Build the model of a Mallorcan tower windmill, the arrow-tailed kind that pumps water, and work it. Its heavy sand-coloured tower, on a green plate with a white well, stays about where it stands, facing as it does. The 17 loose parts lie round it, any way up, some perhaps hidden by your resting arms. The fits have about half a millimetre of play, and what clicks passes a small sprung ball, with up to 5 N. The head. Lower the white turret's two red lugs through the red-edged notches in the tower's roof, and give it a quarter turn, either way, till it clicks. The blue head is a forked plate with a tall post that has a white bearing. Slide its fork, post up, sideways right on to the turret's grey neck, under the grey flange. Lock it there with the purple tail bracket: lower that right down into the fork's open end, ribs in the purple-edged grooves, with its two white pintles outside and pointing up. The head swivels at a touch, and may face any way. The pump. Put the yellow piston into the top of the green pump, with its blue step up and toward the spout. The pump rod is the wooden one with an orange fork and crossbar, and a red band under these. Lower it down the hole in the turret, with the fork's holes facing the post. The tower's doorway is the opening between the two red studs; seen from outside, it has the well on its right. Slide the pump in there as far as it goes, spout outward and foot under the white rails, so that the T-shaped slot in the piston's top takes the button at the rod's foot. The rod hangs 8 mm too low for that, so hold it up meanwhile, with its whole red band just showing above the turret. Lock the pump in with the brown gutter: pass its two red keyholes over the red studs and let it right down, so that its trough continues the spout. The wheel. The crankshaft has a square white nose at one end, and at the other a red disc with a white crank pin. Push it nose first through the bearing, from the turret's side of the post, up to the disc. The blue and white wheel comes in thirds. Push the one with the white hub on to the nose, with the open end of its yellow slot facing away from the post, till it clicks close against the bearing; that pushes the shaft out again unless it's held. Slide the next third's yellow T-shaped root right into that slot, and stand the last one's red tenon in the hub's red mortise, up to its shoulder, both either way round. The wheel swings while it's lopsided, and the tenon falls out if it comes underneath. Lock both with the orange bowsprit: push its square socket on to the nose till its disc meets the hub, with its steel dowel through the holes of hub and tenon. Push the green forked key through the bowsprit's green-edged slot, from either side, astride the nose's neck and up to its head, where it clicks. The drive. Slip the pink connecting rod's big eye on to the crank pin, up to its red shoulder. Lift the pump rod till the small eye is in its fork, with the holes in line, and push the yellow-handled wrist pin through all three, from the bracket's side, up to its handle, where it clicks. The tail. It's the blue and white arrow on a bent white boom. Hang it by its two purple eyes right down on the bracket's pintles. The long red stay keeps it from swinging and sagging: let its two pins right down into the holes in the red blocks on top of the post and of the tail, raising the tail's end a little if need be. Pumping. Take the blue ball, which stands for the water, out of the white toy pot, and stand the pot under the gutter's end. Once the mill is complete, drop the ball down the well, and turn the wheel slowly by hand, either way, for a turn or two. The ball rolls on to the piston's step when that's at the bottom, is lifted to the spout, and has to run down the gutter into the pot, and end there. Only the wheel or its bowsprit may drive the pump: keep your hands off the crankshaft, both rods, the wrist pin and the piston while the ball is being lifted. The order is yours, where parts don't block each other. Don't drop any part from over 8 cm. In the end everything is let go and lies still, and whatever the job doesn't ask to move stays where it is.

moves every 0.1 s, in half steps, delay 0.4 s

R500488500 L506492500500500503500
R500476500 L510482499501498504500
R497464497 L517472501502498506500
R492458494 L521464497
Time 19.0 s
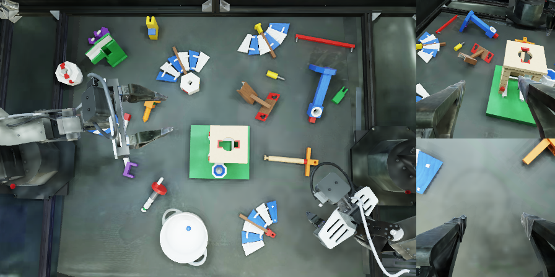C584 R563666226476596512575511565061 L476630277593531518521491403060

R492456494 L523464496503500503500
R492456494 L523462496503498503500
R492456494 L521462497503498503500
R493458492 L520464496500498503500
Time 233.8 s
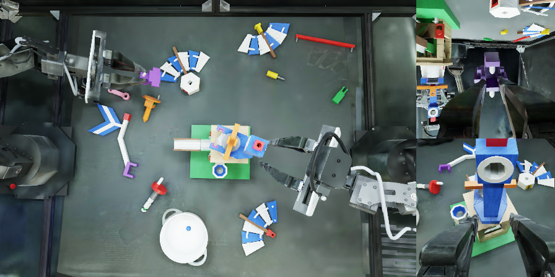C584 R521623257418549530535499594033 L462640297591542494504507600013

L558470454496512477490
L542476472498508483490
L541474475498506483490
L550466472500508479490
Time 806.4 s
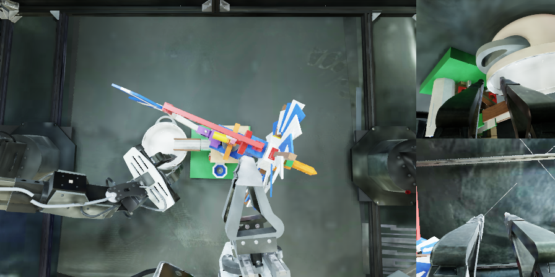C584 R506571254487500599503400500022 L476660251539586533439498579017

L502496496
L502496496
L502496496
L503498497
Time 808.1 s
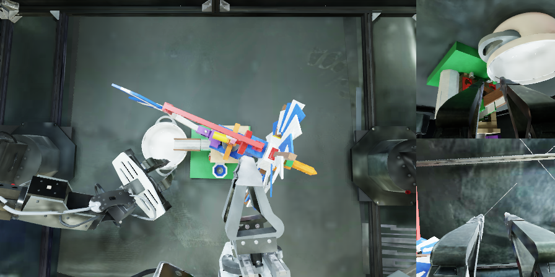C584 R506571254487500599503400500023 L474656249539586532439498579017

hold
hold
hold
hold
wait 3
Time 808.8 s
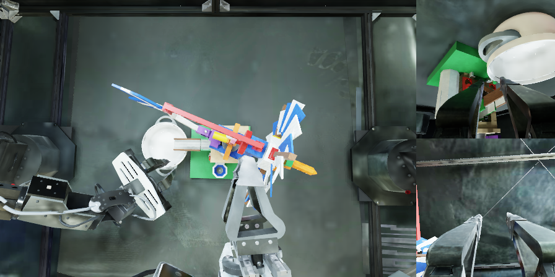C584 R506571254487500599504400501026 L474656249539586532439498579017

R502502499
R506502492502496499500
R513502481503490497500
R522500470503482497500
R535496461503474500500
R545498458503468500500
R553506457504464499500
R557512459504462499500
R564522463504460499500
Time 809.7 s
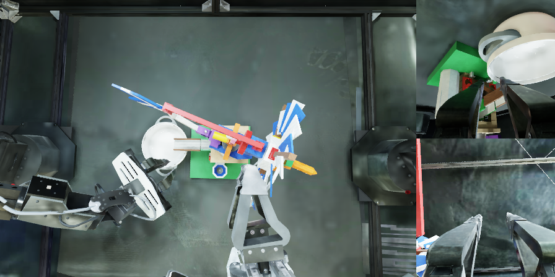C584 R508572251481499598503400499026 L474655249539586532439498579017

R570530468504458499500
R573542474505456496500
R574552481505456496500
R573562489503456495500
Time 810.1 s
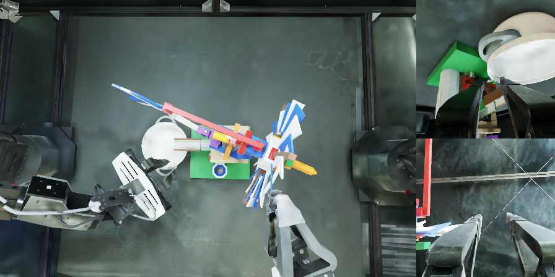C584 R518574242457496590504400498026 L474655249539586532439498579017

R568570496503456495500
R565574502505458493500
R560580508505462493500
R553582512505464493500
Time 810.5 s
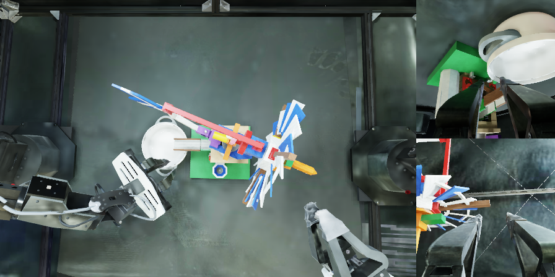C584 R529580239437495578504400497026 L474655249539586532439498579017

R544578514505468493500
R539572514505472493500
R530562513505478493500
R522552510505484493500
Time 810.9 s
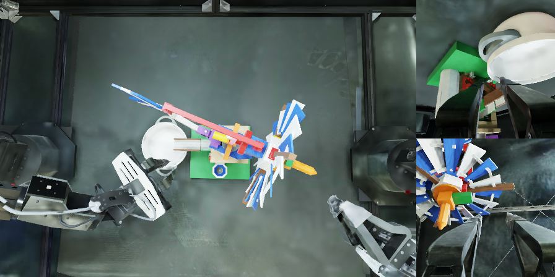C584 R542593240418497558503400499026 L474655249539586532439498579017

R514536507506490495500
R507524502507494496500
R502514499506498498500
R500510497506498498500
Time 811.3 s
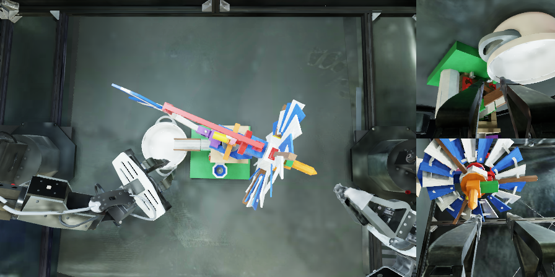C584 R547603243411499545501400500026 L474655249539586532439498579017

R500510497506498498500
R502510499506500498500
R502508499
R500504497
